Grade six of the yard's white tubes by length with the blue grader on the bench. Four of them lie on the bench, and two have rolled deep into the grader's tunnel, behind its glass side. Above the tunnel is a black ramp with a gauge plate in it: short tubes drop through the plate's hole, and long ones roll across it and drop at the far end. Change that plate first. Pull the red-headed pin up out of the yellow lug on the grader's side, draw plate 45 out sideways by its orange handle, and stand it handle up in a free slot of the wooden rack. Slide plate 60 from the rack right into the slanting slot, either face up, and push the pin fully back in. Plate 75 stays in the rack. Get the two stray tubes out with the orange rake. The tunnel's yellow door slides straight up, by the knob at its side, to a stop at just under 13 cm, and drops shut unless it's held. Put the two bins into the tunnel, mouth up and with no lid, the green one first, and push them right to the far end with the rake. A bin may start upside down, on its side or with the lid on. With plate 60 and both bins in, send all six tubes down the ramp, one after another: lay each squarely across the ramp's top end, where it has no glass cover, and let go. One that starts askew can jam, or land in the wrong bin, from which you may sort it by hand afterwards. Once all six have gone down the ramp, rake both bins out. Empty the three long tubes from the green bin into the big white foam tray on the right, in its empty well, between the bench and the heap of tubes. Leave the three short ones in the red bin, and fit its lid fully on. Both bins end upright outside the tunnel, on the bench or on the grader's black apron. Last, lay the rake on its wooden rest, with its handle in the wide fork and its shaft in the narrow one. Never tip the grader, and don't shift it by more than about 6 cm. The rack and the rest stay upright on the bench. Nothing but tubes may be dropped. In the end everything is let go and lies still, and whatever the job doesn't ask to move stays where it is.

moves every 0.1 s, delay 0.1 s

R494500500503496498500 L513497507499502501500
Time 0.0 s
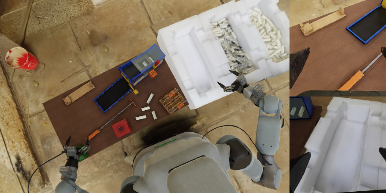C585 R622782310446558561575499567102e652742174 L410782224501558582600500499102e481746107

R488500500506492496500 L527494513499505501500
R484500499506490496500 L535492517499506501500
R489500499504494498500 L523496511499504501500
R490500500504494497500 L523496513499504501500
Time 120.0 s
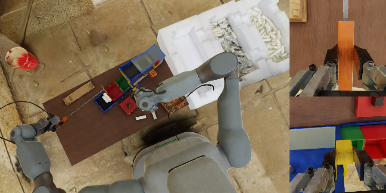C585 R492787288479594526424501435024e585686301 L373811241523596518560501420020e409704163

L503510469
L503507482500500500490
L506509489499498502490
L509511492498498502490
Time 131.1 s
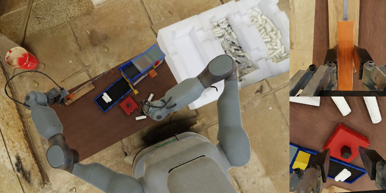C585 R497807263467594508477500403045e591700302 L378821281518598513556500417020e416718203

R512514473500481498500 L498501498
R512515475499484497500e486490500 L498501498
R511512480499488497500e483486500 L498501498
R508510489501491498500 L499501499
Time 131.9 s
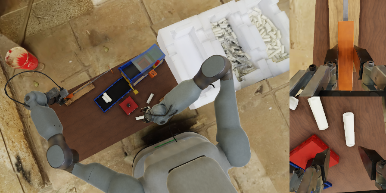C585 R500814250468595497513501401045e584696301 L378821281518598513556500417020e416717203

R506507495500496498500 Le499494503
R506507496500497499500 L497499498
R506507495499497499500 L498499499
R507507493499497498500
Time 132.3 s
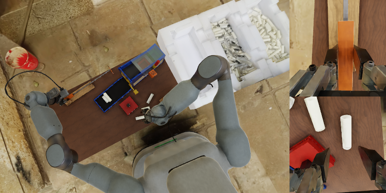C585 R500816248468595495518501402045e580694301 L377821280518598512556500417020e416716203

R506505496
R505504498
R505503499e497497500
R505503499
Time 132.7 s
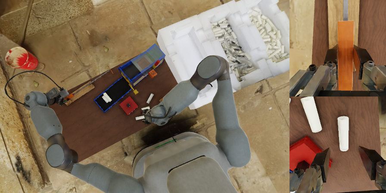C585 R501817247469595494520501402045e579694301 L377821280518598512556500417020e416716203

R505502499
R505503498
R505503498
R505503498
R505503498
R505502498
R503502498
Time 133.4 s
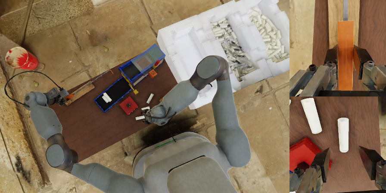C585 R501817247469595494520501402045e579693301 L377821280518598512556500417020e416716203

R502501499
R502501500
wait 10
R497514499 L500507500
R495527499 L499515500
R492532498 L501517499
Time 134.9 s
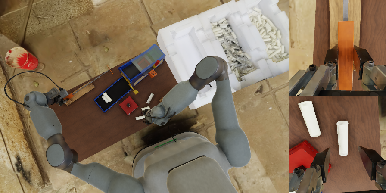C585 R501821247470595494520500402045e578696301 L377822280517598513556501417020e416717204

R491529499 L501514499
R493517499500500501460e499519498 L500508499499500500525
R497505500500500501460e504511499 L502504499499500500525
R498499500500501500466 L502502499500500500521
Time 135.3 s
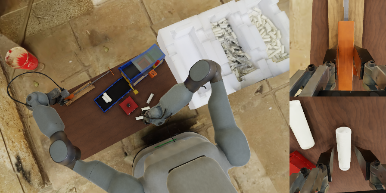C585 R499830246470595494520500402027e575704299 L376826280517598513557501418029e418719207

R497499501500500500482 L502502499500500500507
R497499499500500500482 L502502499
R498499500500500501482 L502502500
R498499499 L502502500
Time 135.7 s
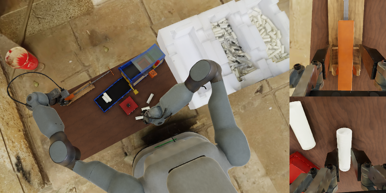C585 R499830246470595494519500402019e575704299 L376826280517598513557501418043e418719206

R498499499 L502502500
R499482498 L500480497499501499500
R499465498 L498458495499502500500
R497472500 L509458497501508502500
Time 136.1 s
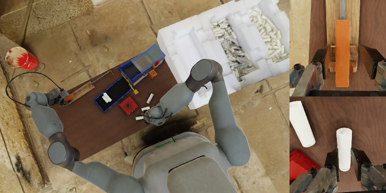C585 R500826246470595494519500402019e576703300 L376821279518598512557500418043e416717204

R497490500 L528473500501515502500
L530488502500514501500
L530490502499514501500
L532491498499517502500
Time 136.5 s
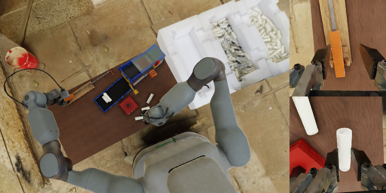C585 R499821246470595494519500402019e577699300 L382811278516598510544502410043e412710195

L538491502500519502500
L539493503500520503500
L537496503500520503500
L536498503500519502500
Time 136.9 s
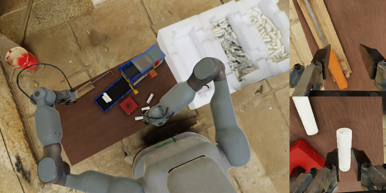C585 R499821246470595494519500402019e577699300 L395807279514599506519503402043e410707192

L534499503500519502500
L533499503500519503500e499492503
Re497496500 L533500503500519503500e500492505
Re497496500 L533501503500520503500
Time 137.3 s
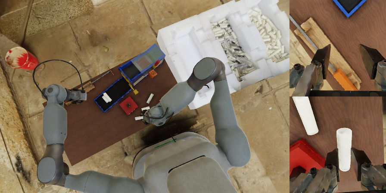C585 R499821246470595494519500402019e577699300 L407807280512599503494504400043e410706192

L533502504500520502500
L533503504501519502500
L532503504501519503490
L533503503500519503490
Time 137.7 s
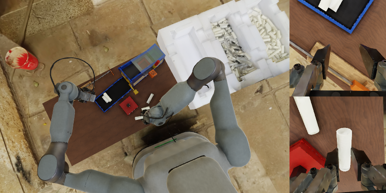C585 R499821246470595494519500402019e577698300 L418807281508600501467504406042e411705195

L535504504500519502490
L534506504500519503495
L531509503500518503500
L529510502501516502500
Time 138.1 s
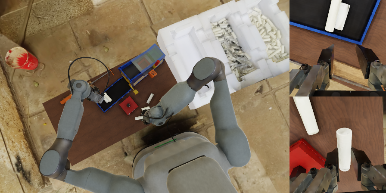C585 R499821246470595494519500402019e576698300 L430809283503600500444502417032e412705198

L522510500500512501500
L518510499499509501500e503498510
L515510500500508501500e503497510
L511508500500507501500
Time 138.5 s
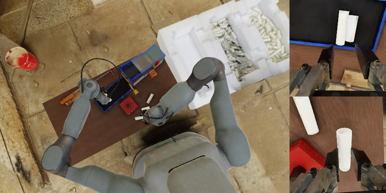C585 R499821246470595494519500402019e576698300 L438813284501600500431501427032e413706202

L510506499500505501500
L509505500500504500500
L508505499500504500500
L507505499500503501500
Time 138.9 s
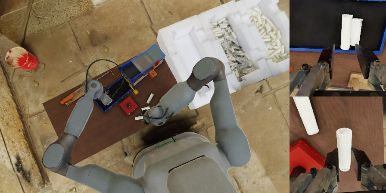C585 R499821246470595494519500402019e576698300 L441814284501600501427501432032e413706204

L508505499499503500500
L508506499499504500500
L505505500
L503503499
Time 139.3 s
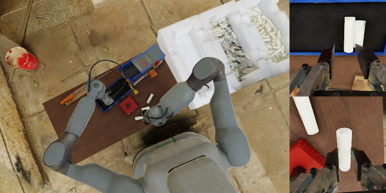C585 R499821246470595494519500402019e577698300 L443816284500600500424500435032e414706205

L502502499
L502502499
L502502499
L501502499
L501502499
L502502499
L502502499
L501501499
L501501499
L501502499
L501502499
L501501499
R497487507497504500490 L501508499
R493474513495508501490 L500514498
R488466521495510502490 L499518496
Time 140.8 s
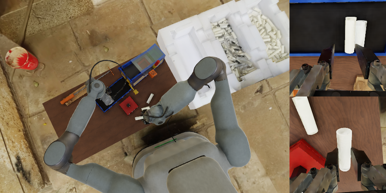C585 R498818247470595492516497401019e578696301 L443817284500600501424500435032e414707205

R493479511497506501490 L499512497
R494480513497506501490 L500511498
R495474515495509501490e514479501 L501512499
R490467523496511502490e516473500 L500514497
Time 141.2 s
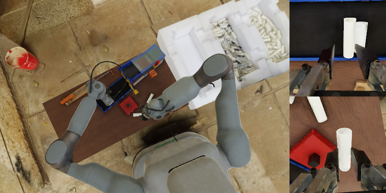C585 R496809252468594489504490401019e584691301 L442822284500600500424500435032e415709206

R493479514498506502490 L500510498
R495480514497506502490 L501507499
R496475517495509502490 L502506500
R492468524496511503490e517475497 L502507499
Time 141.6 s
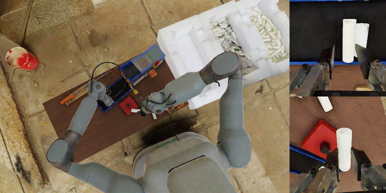C585 R494799258464593488493484401019e590683301 L442825283500600500424500435032e415710206

R495480516498506502490e505478497 L501505499
R496481518499506501490 L503503500
R498477521496509501490 L505502502
R495470528496511503490 L506502503
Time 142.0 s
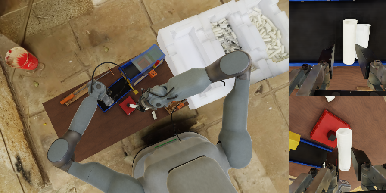C585 R492790265461591487482479404019e594676300 L442826284500600500424500435032e415710207

R497481518498507502490 L505502502
R497482517498506501490e507484496 L506502502
R497477521497508501490e509482494 L507502504
R495472530498511502490 L509502505
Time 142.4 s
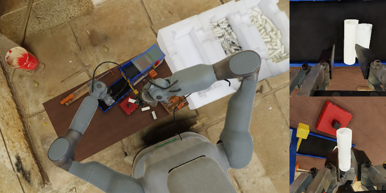C585 R490781272457590487472473408019e600671299 L442826284499600500424499435032e416711208

R498483519498507502490 L508502504
R497483519498506502490 L505504500
R497479523497508501490e507486495 L503506497
R494473531497511502490e507483493 L501507496
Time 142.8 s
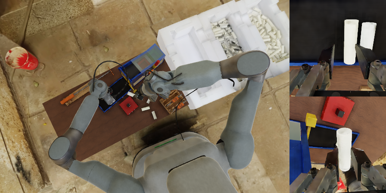C585 R489773280454588488462469413019e604667297 L443826285499600500424499435032e416711209

R497484521498507501490 L502507497
R499489523498507501490 L503508496
R498488528496509501490 L502508496
R497484538495511501490 L500506498
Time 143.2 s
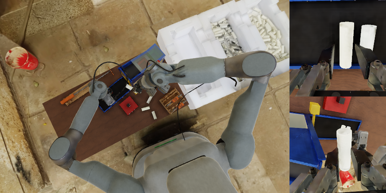C585 R488766289451587490453464419019e606663296 L443828284500600500424500435032e416711208

R498489525497507501490 L500504499
R497497526498507501490e498496499 L501503498500501500468
R497504530496509501490e495500501 L502502499500501500468
R498506540495511501490 L502502498500500500479
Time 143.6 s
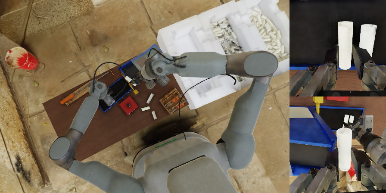C585 R486763299449585491445459428019e607663296 L443829284500600501424500435020e416712208

R497515536496511500490 L502502498500500500482
R496522530498511499490 L502502498499500500482
R497523522499509498490 L502502498499501500482e501497503
R499517517499507498490 L502502498
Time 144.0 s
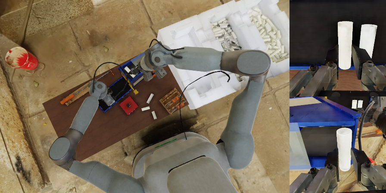C585 R484769312448585494435456439019e604666297 L443829284500600501424500435019e416712208

R499509510500503499490 L502502498
R500503504 L502502498
L502495498
L502490498
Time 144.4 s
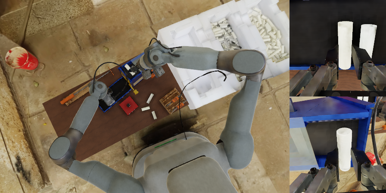C585 R484772316448586496432456442019e601668298 L443829284500600500424500435019e416711208

L501486500
L500487502
Re496493498 L500489502
Re496492498 L500491502
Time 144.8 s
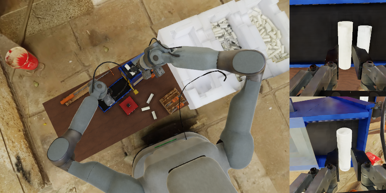C585 R484772315448586496432456442019e601668298 L443825284500600500423500436019e416709208

L500492501
L500493502
L499493502
L500492501
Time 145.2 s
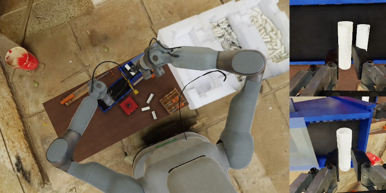C585 R484772316449586496432456442019e600666297 L443823284500600500423500436019e415708207

L500494501
Re497495499 L500497502
Re498495499 L500498501
L500498501
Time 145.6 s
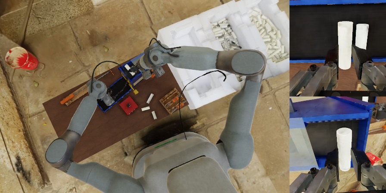C585 R484772315448586496432456442019e600665297 L443821284500600500423500436019e415707207

L500498501
L499498502
L499498502
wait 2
R501506499499501500490 L503485504
R501511498 L507471506
R502514497499501499490 L511464510
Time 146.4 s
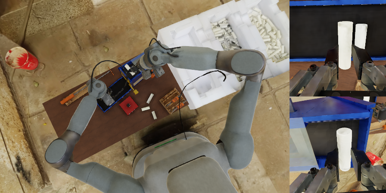C585 R484773315448585496431456442019e599665297 L444818284500600499424499435019e415706207

R501511498 L511465510
R500508499 L512466510
R501506500 L512466510
R500504501500500499514 L514467511
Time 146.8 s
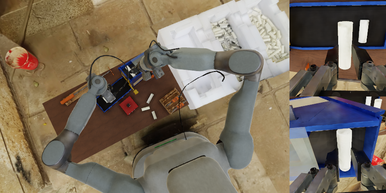C585 R484777315449586496431456443019e599667298 L448804287500600499424499435019e415701209

R500502501500500499511 L515467512
R500501500499500500509 L517468513
L517469514e507475516
Re496494498 L518470515501500501490e509471518
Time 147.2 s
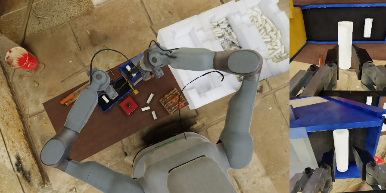C585 R484778315449586496430456443028e598667298 L454791291500600499424500435019e416696212

Re495493498 L515471515
R512482500502499499500 L520468517
R523465497502498499500 L526463521
R523472485503494500500 L527465524501500501490e520469525
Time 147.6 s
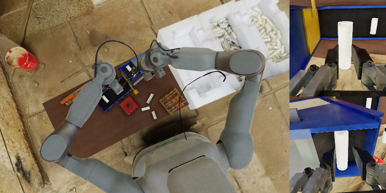C585 R487774314450586496431457442028e600664297 L462779297499600499424499435019e420686220

R517492472504490499500e522494494 L522472522e521467523
R515502464504488499500 L517477519501500503490
R513504467504488499500 L520482520
R512508469504488499500 L525486521
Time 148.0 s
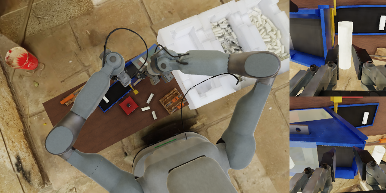C585 R495770305451587495439462431028e608660294 L472768305498600500424498435019e428677229

R511511471504489499500 L524488521499499500490e527481523
R512513472504489500500 L520504520e528484523
R512515472504488500500 L514520520499500502490
R512517473503489499500 L513528514
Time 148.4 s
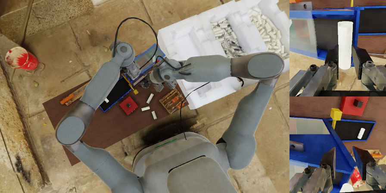C585 R499774294453588493451467419028e611660294 L482766313498600499424498435019e438672238

R511519473503488499500 L508517508
R511521472505487499500 L501506503e509489504
R510518476503490499500 L499501501e508483501
R509520475504489498500 L497500501
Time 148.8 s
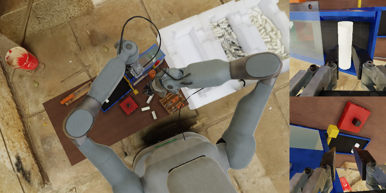C585 R503781284455589491465473410028e611662294 L485772316498600498424497435019e443673242

R509523476505487498500
R509519478503489498500
R509520479504489499509 Le506490501
R508524478506486499509 Le507488501
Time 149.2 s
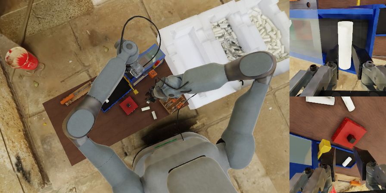C585 R506789277458590490480480404029e607664296 L485772316497600498424497435019e444670242

R508520480503490498507 L497499501
R507520483504490498509 L498500500
R507525483506486498507
R506520484503490498505
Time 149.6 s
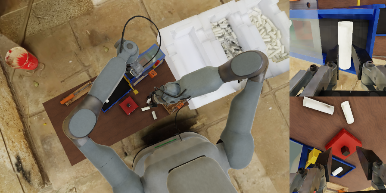C585 R509798270462592490496488401040e602667298 L484772316497600498424496435019e446667242

R504520489503491498500e487514505 Le504493501
R503524491505489498500e484517505 Le505492501
R504524490504490498500
R502520494503493498500
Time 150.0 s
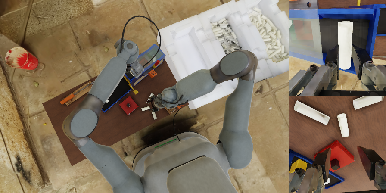C585 R511806264466593490511494401043e595672299 L484772316497600498424497435019e446666243

R500517498503495498500
R500515500503495499500
R501512500503496499500
R501510500502497499500
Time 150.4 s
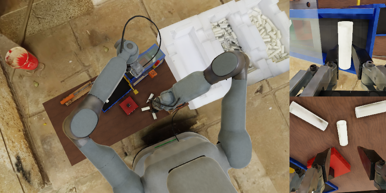C585 R511813263468594491519497402043e589676300 L484772316497600498424497435019e447665243

R499508500501497500500
R500507500501498500500e501510502
R500506500501498499500e501510502
R500506500 Le504495501
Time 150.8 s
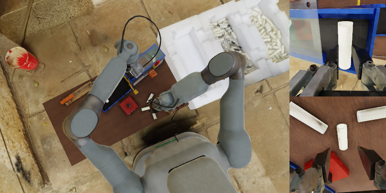C585 R511816262470595492523499403043e587678301 L484772316497600498424497435019e447665243

R498505501501498500500 Le504495501
R499504500
R500502500
hold
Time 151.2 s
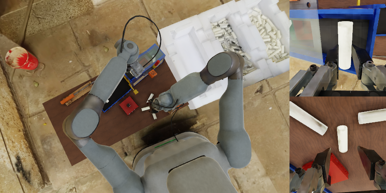C585 R511817262470595492525500403043e586680301 L484772316497600498424497435019e448664243

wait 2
R495514499 L500507500
R491528498 L500514501501500502490
R491532498 L499515500
R491529500e495534501 L501510498
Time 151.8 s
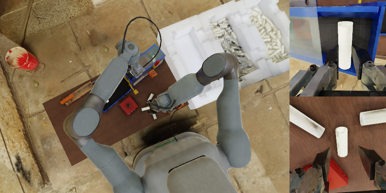C585 R509824261470595491525499403043e583685301 L484775316496600499424496435019e448665243

R494517501e503526501 L499505500
R498506501501501500460 L500503500500500500514
R498500503501501500460 L500501500500500500511
R499500501500500500468 L500501500500500500509
